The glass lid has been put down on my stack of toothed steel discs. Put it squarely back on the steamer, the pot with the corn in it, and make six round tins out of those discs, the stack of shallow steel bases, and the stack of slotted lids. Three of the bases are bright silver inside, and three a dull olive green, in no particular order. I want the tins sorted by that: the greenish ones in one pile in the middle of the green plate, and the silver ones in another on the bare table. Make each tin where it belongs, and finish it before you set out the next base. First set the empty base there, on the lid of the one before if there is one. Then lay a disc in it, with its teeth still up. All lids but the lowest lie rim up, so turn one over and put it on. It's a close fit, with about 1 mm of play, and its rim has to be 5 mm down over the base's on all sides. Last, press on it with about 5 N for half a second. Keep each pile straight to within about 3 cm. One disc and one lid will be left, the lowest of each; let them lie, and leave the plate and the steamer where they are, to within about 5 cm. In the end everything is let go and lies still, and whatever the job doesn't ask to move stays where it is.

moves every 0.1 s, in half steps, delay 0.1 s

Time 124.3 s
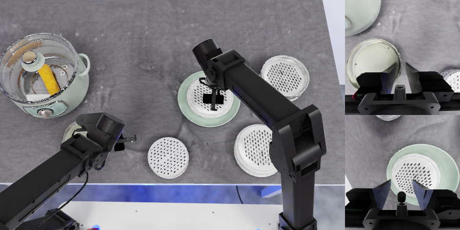C568 R529706362503595532492532406059 L449709321494589546599501511025

R494498501
R494498501
R497498500
hold
hold
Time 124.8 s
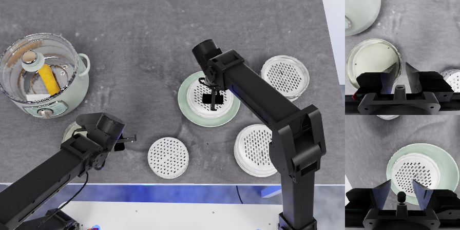C568 R528706362503595532492532406059 L449709321494589546599501511025

hold
R499502504500500500528
R500510510500500500528
R502518511500502500517
R502518507
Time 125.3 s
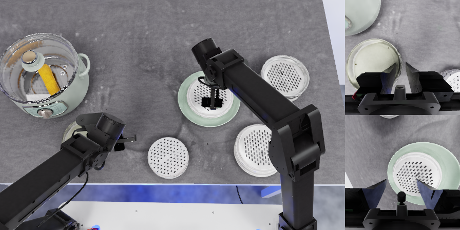C568 R528706363502594533492533406085 L449709321494589546599501511025

R502508504
R503508502
R503510502
R503512502
R504514501
R504514501
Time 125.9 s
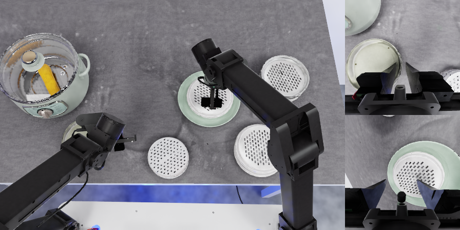C568 R528707364502594533492533406086 L449709321494589546599501511025

R503514500
R504514498
R504514498
R504514498
R504514498
R504514498
R504514498
R504514498
R504514498
R504514498
R504514498
R500500500500500500500
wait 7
R501492498 L500500500500500500476
R501482498 L500500500500500500476
